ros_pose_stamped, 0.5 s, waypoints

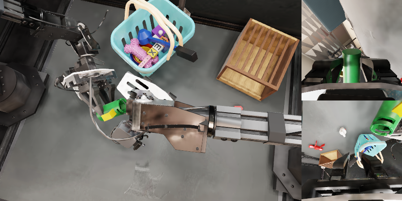R 65 3 179, 49 0 -87, 34 92 19, 39. L -8 120 143, -79 -55 -28, 53 -37 -76, 38. Camera -115 -29 700, 28 8 -96, 24 -97 -1
right_pose: {position: {x: 0.0653, y: 0.0029, z: 0.1795}, orientation: {x: 0.191, y: 0.948, z: 0.048, w: 0.249}}
right_gripper: {position: 0.0391}
left_pose: {position: {x: -0.0076, y: 0.1200, z: 0.1433}, orientation: {x: -0.578, y: -0.552, z: 0.594, w: 0.093}}
left_gripper: {position: 0.0383}

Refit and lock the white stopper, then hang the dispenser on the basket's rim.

right_pose: {position: {x: 0.0719, y: -0.0254, z: 0.1471}, orientation: {x: 0.014, y: 1.000, z: 0.004, w: 0.014}}
right_gripper: {position: 0.0335}
left_pose: {position: {x: -0.0077, y: 0.1201, z: 0.1431}, orientation: {x: -0.578, y: -0.552, z: 0.594, w: 0.093}}
left_gripper: {position: 0.0000}
